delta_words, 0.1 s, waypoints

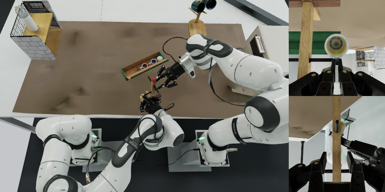R 75 879 459, -78 43 -45, 50 0 -87, 42. L 1 927 399, -43 45 78, -87 0 -48, 8. Camera 1079, 0 92 40, 100 0 0

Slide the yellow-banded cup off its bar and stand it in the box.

R left 1 up 1 away 1 open 1 L left 28 up 8 near 25 ccw 1 close 8
